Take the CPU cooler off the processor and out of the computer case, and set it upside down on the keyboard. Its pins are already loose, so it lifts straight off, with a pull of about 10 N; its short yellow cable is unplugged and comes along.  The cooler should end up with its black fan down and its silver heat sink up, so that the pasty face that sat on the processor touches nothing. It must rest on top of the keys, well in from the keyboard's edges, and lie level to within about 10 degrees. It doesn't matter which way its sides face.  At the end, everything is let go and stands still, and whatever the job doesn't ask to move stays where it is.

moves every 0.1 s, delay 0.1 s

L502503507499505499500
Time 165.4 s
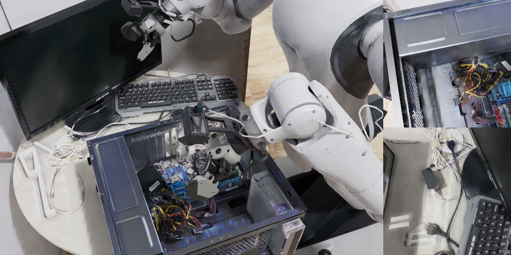C545 R447653479426558467458498591121e532662551 L486648364418556490486497599121e598660352

L504505514499511498500
L507507519498515498500e514487485
L508508521498516498500e516482481
L509511522497517496500
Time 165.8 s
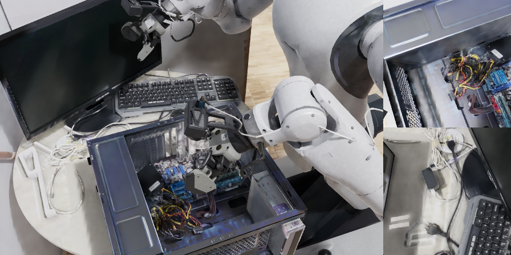C545 R447653479426558467458498591121e532662551 L488650371418557503503499600121e601658350

L508510523497518496500
L508510523497517497500
L508510522498517497500e505484485
L508510523498518496500e502481483
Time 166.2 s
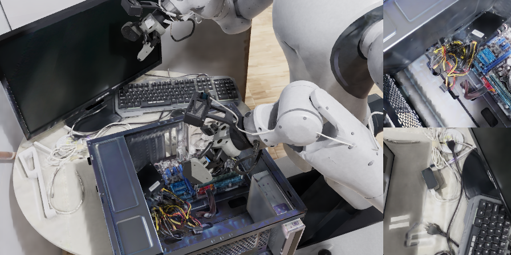C545 R447653479426558467458498591121e532662551 L492653381424562522530502595121e604654346

L508510521497517496500
L507509523497517497500
L507509523497518497500
L508509523498518497495e490487490
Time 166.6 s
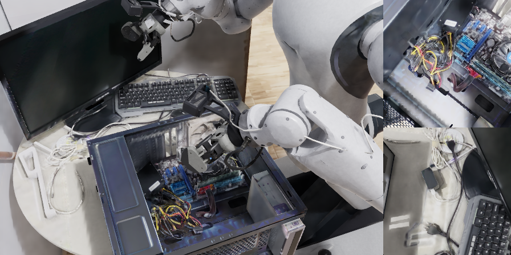C545 R447653479426558467458498591121e532662551 L495657392436566538554504584121e602649341

L507509523498517497495e489486489
L508510522497517497500
L508509523497518497500
L507509524498518497500
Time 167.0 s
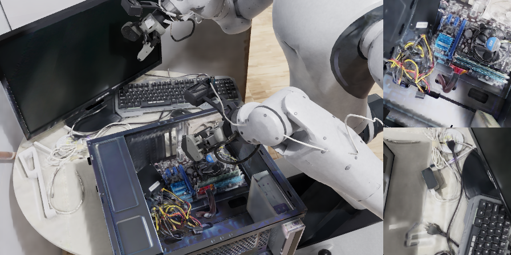C545 R447653479426558467458498591121e532662551 L499661402451570551574504567116e597645339

L506508523498517497500e479491495
L504505514499510498500e487486492
L503504509498508498500
L504505512498510498500
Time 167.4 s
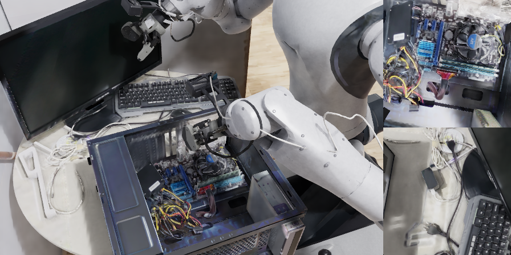C545 R447653479426558467458498591121e532662551 L502664409465573558586502550116e590643338

L503504513499510499500
L503503510499507499500e490489495
L502503508499506499500e491486493
L502503505499505499500
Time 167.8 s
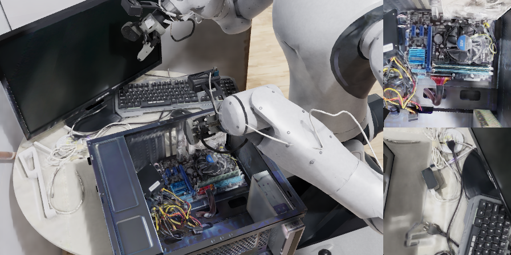C545 R447653479426558467458498591121e532662551 L504666414473575561592501539116e585642338

L502502505499504499500
L502502506499504499500
L502502506500505499500e492491497
L501502505500504499500e493489495
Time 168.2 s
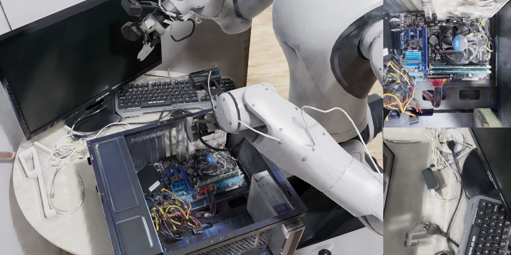C545 R447653479426558467458498591121e532662551 L505667417478576562594500533116e583640337

L500502501
hold
hold
hold
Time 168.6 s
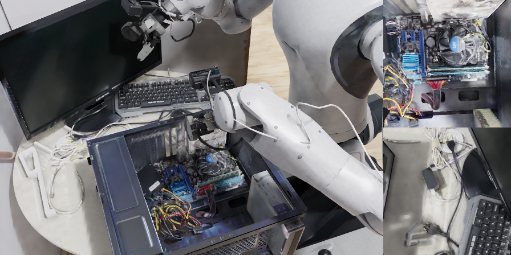C545 R447653479426558467458498591121e532662551 L505667418480576562595500530116e582638336

hold
L500515501
L500530503
L502531504500499499500
L502530505
L502533506500499499500
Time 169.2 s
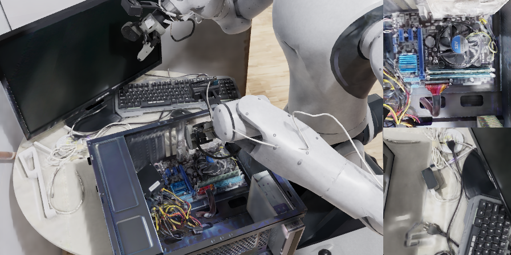C545 R447653479426558467458498591121e532662551 L504677418479576561595501531116e584642338

L503538507500498499500
L503523505
L504523507
L502529509
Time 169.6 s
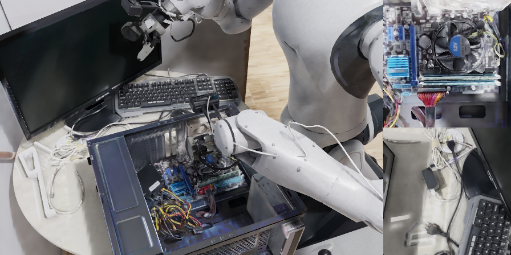C545 R447653479426558467458498591121e532662551 L505689420478576561594501533116e586647341

L505533510
L504522507
L503518507
L502517507
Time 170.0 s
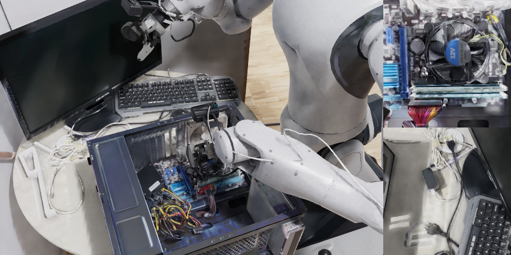C545 R447653479426558467458498591121e532662551 L505699423478576561594501533116e587651344

L503516507
L502513505
L502511505
L502509504e499499500
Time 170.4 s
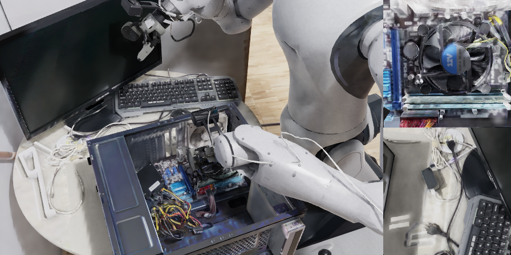C545 R447653479426558467458498591121e532662551 L506705425478576561594501533116e588653346

L502507504e498498499
L501507501
L501506501
L501506502
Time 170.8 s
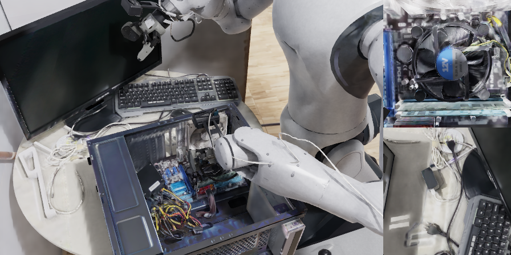C545 R447653479426558467458498591121e532662551 L506707426478576561594501533116e587653346

L501505503
L500503502
hold
hold
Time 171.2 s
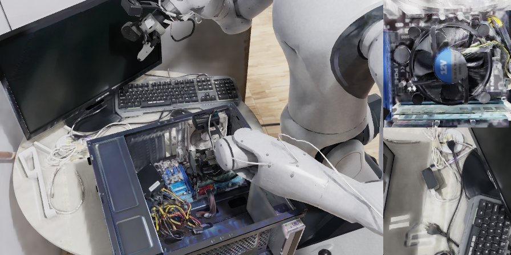C545 R447653479426558467458498591121e532662551 L507709427478576561594500533116e587654346

hold
L500508503
L499515505
L501513505
L501511504
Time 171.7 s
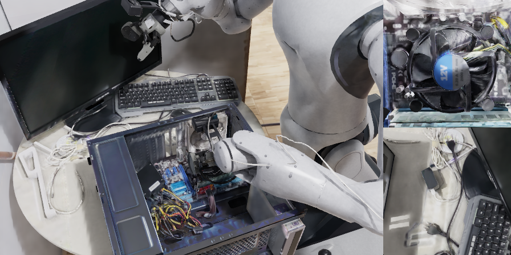C545 R447653479426558467458498591121e532662551 L506712428478576561594501533116e587655348

L500511503
L501511502
L501508502
L501506502
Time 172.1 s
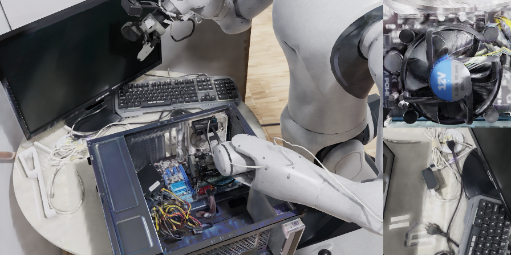C545 R447653479426558467458498591121e532662551 L506716429478576561594501533116e587656349

L500506501
L500506501
L501507501
L501506501e497498498
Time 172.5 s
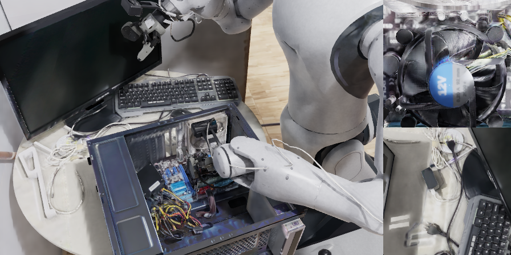C545 R447653479426558467458498591121e532662551 L506719429478576561594501534116e587657350

L501504501501500499460e497497497
L500501499500500499460
L500500499500500500460
L499500499500500500460
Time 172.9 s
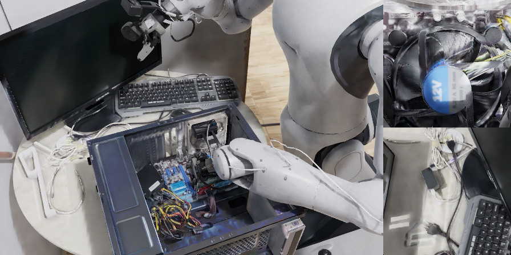C545 R447653479426558467458498591121e532662551 L506720430479576562594499533094e586656350

L499500498499500500460
L499500498499500500460
hold
hold
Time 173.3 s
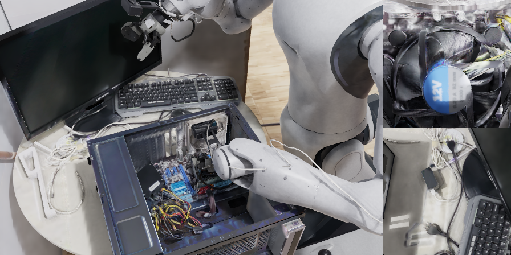C545 R447653479426558467458498591121e532662551 L506720430479576561594499533094e586656350

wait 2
L499499500
L498498502
Re496488513 L498497502
Re495484517 L497495503
R499500502 L497494503
